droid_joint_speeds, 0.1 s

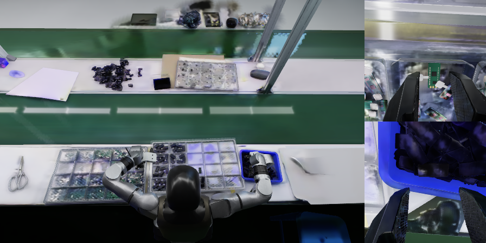R joints -40 -84 32 16 21 81 67, 197 -377 64, -2 1 -100, 11 -99 -1, 41. L joints -92 79 -99 -10 -24 37 -60, 258 225 41, -1 1 -100, -100 -6 1, 24. Camera -132 20 1086, 54 -2 -84, -1 -100 1

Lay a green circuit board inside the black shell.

[0.00, 0.00, 0.00, 0.00, 0.00, 0.00, 0.00, 0.51, 0.05, -0.03, -0.01, 0.05, 0.00, -0.03, 0.05, 0.71]
